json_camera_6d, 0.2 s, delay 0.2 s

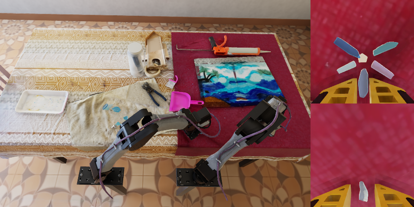R 515 128 1022, -2 51 86, -55 72 -43, 22. L 193 149 1004, 25 34 91, 51 75 -42, 9. Camera 955, 1 -50 -87
{"right": {"position": [0.515, 0.128, 1.022], "rotation": [0.835, 0.481, -0.266, -0.549, 0.716, -0.431], "gripper": 0.022}, "left": {"position": [0.193, 0.149, 1.004], "rotation": [0.822, -0.569, -0.008, 0.513, 0.747, -0.423], "gripper": 0.009}}

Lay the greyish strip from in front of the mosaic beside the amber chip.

{"right": {"position": [0.515, 0.128, 1.022], "rotation": [0.835, 0.481, -0.266, -0.549, 0.716, -0.431], "gripper": 0.022}, "left": {"position": [0.193, 0.149, 1.003], "rotation": [0.821, -0.570, -0.010, 0.513, 0.745, -0.426], "gripper": 0.021}}
